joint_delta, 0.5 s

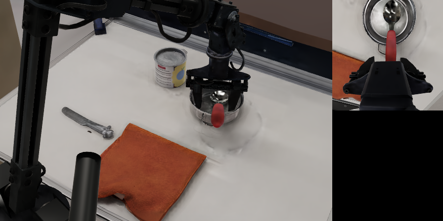R joints -14 20 8 1 64 -40, 334 -89 79, -4 -2 -100, 40 -91 1, 45. Camera -165 -297 547, 63 38 -67, 52 -85 0

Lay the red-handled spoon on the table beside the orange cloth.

R491502494506500495499
